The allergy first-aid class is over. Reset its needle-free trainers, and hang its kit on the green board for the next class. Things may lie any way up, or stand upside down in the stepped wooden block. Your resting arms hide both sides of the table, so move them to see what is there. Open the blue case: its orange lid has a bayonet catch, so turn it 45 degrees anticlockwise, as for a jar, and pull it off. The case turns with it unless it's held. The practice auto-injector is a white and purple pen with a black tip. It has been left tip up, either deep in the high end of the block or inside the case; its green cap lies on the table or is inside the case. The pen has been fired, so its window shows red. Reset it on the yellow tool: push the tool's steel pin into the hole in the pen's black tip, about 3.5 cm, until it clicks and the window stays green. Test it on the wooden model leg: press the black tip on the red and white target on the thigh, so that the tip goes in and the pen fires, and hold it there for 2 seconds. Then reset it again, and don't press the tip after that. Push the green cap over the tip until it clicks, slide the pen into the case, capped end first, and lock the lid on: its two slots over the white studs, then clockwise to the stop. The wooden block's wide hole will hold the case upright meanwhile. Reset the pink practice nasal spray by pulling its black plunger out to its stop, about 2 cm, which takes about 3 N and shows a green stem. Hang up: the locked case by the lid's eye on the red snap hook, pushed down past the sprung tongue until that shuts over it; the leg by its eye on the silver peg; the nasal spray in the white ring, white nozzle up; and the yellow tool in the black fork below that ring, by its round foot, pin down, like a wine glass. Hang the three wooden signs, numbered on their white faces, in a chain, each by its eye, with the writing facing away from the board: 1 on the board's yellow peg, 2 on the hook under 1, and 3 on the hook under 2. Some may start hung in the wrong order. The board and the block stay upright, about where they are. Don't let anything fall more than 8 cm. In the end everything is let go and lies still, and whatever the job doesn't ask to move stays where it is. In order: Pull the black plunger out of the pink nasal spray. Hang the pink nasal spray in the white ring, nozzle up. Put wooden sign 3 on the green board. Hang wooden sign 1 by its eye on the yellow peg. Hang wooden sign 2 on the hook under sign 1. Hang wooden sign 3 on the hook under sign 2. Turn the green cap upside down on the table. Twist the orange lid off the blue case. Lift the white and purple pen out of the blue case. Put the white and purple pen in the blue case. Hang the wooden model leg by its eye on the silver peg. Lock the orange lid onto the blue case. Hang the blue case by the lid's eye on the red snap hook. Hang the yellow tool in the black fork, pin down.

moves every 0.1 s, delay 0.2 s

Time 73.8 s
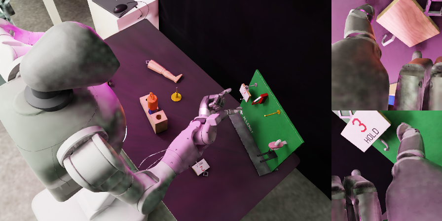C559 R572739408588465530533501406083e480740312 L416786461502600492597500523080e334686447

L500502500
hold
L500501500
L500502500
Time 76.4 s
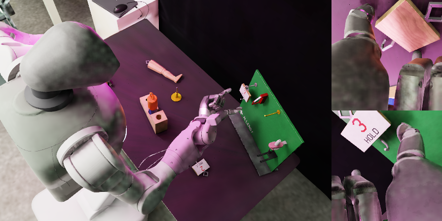C559 R572739408588465530533501406083e480740312 L415787461502600492597500523071e334689446

L499498500500500500460
L499499500500500500460
L500497500e501494503
L500494500e502490505
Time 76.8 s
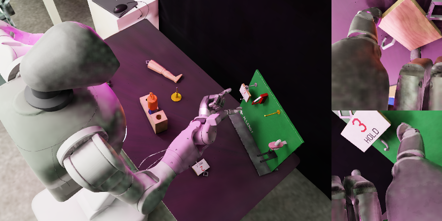C559 R572739408588465530533501406083e480740312 L415787461502600492597500523062e334685448

L500481500
L500470500
L498484497
L498495504
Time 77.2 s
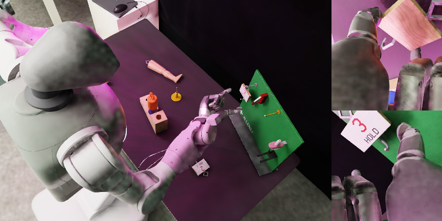C559 R572739408588465530533501406083e480740312 L416781461503600491597499524062e338677452

hold
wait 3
R499497501499499498500e502499499
R497488507497497494500e507497497
R493477514493495487500e513494496
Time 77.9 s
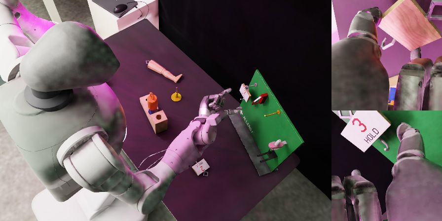C559 R572739408588464531533500406083e481740311 L415778461502600492597500523062e347665459

R488468519490493481500e518491494
R482463522488491476500e523487492
R476462524485490471500e527484490
R471465523483489468500e529480488
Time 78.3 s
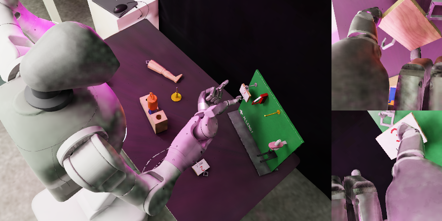C559 R567728415574449544540481410083e486737310 L415778461502600492597500523062e347665459

R468470520482489465500e530476486
R465478516481490463500e530473484
R464487510481490462500e528470482
R467496503480491461500e525468480
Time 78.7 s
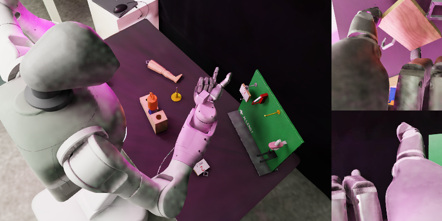C559 R553713425533436569532439427083e499728304 L415778461502600492597500523062e347665459

R471505495481491461500e522466479
R476512488481492463500e518465477
R481517482482493465500e513466477
R488520477483493468500e509467477
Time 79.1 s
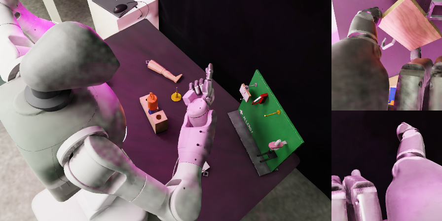C559 R538713426487454588494412453083e509713296 L415778461502600492597500523062e347665459

R492521474484494471500e506469478
R495520473486495474500e502473479
R499518473488496478500e500476481
R500516474490497483500e498480483
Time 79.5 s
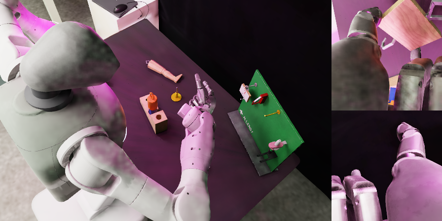C559 R532722416463490592455415473083e513700286 L415778461502600492597500523062e347665459

R501512478492498486500e497484486
R502508484495498490500e497489490
R501504491497499495500e498494494
R500502497e499498498
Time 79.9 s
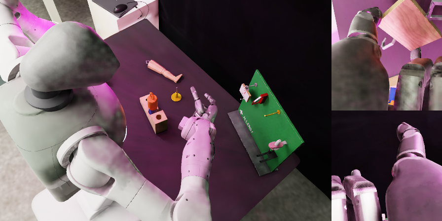C559 R532729406459513590436425481083e512692279 L415778461502600492597500523062e347665459

hold
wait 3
L507494511e504497502
L523478534501500501490e512491505
L537464544500500501490e518487507
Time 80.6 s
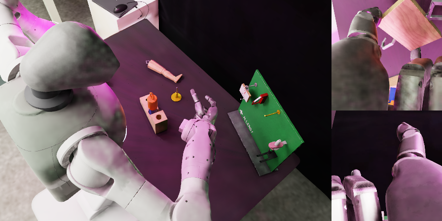C559 R532730404458516590434427482083e512691278 L416777463502600492597500523062e349664459

L533468531499500499490e515490506
L513487511e506496502
L501498502
hold
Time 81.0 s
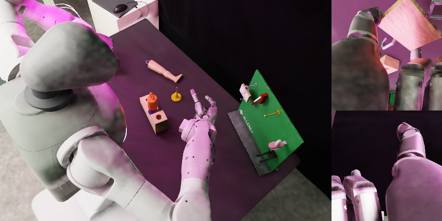C559 R532730404458516590434427482083e512691278 L428766476502600491597500523062e353660461

hold
hold
L502499503e502499501
L507497510501497501490e506497502
L513493518502494502490e511495504
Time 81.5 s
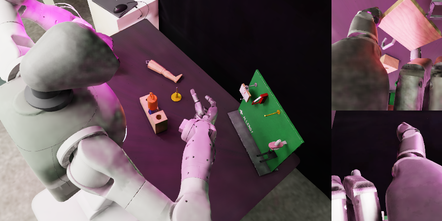C559 R532730404458516590434427482083e512691278 L428765477502600491597500523062e355660462

L520489525502492502490e516494505
L529486529502489501490e521494506
L538483528502487501490e527494507
L546481524500487500490e532495507
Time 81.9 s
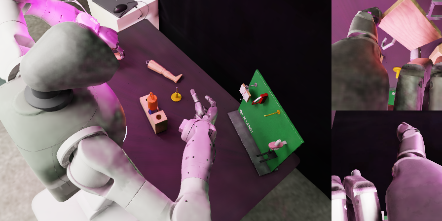C559 R532730404458516590434427482083e512691278 L436762486501600494594501534062e360658463

L555481518498487499490e537499507
L564482507495487499490e541503506
L570484493491487499490e544507505
L574486478487488498490e545511503
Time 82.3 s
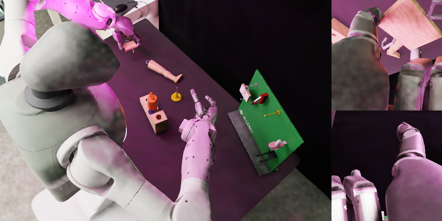C559 R532730404458516590434427482083e512691278 L458753495503600492585502553062e374657466

L575488463483489498490e546516500
L573490449478490499490e546520497
L569491437474492499490e544524494
L563491428472494500490e542527491
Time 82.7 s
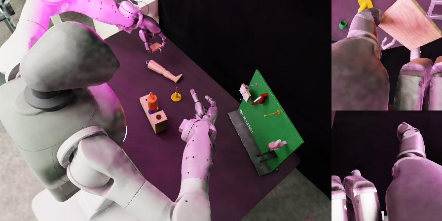C559 R532730404458516590434427482083e512691278 L491746484509595470573514567062e393663467

L555489424470496501490e539529488
L547485423468498502490e534529485
L538483426468500502490e530529484
L530481432470501502490e525527483
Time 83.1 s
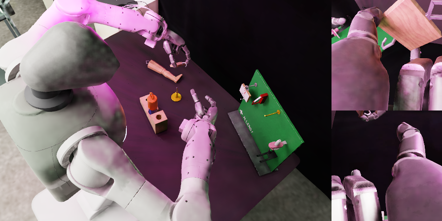C559 R532730404458516590434427482083e512691278 L520739448513568428567548557062e412676462

L523479441472501503490e520524484
L516480452475501502490e516521485
L511483464480502501490e512517488
L508487475485502501490e509513490
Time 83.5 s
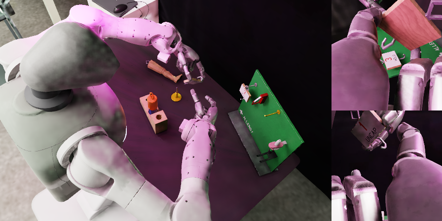C559 R532730404458516590434427482083e512691278 L530731425511535407566567534062e421685456

L504493486492501501490e505507494
L501498495e501502499
hold
hold
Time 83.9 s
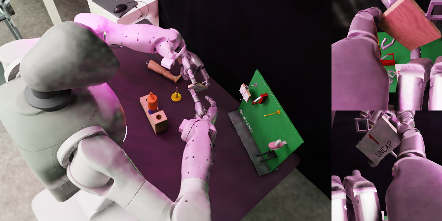C559 R532730404458516590434427482083e512691278 L533726416509518402566573520062e425690452

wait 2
R498500503
R496500507
R496501508
R496501507
R497501506
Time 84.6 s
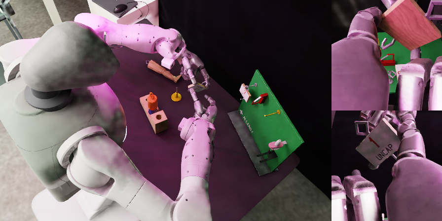C559 R531730406459516590434427482083e512692279 L533726416509518402565573519062e425690452

R497501505
R498500504500499499500
R498500504500499499496
R497500504
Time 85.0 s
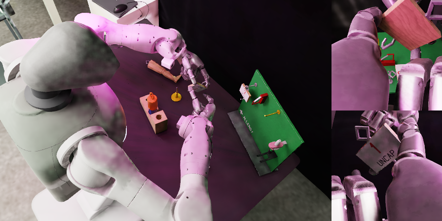C559 R530730409458516590434427482083e513693281 L533726416509518402565573519062e425690452

R498501504
R498501504
R498500503
R498500503
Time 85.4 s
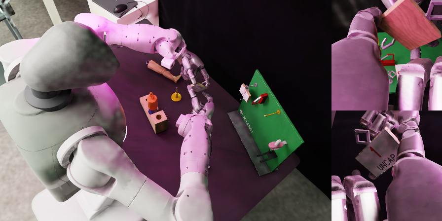C559 R529730410458516589434428482081e514693282 L533726416509518402565573519062e425690452

R498500503
R498500503
R498500503
R498501503
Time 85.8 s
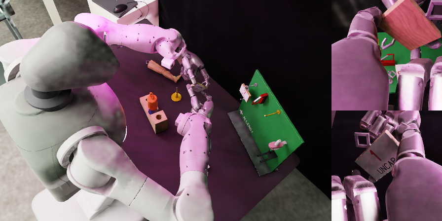C559 R528730411458516589434428482081e514694283 L533726416509518402565573519062e425690452

R499501503
R499500503
R498500503
R498500503
